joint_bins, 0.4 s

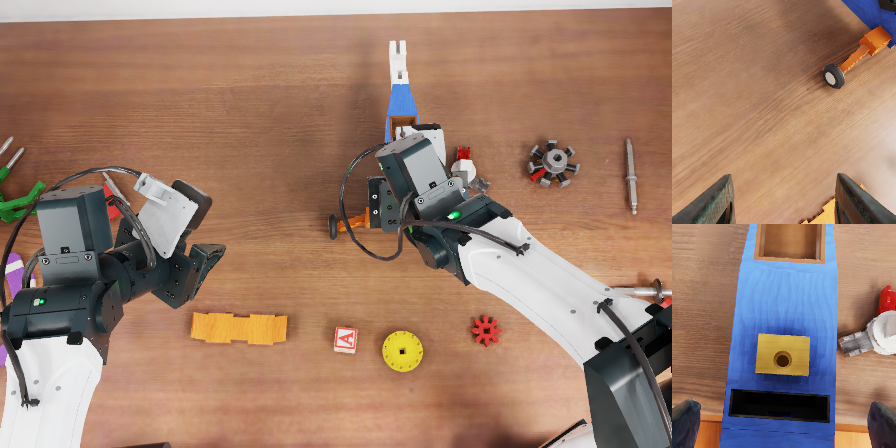R joints 30 95 57 -19 16 22, 375 -88 109, 60 3 -80, 4 -100 0, 81. L joints 4 62 45 -38 30 29, 282 183 182, 53 -46 -71, -59 -80 8, 50. Camera 24 20 904, 36 0 -93, -3 -100 -1

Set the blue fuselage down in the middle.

127 135 130 133 128 130 221 128 128 128 128 128 128 136
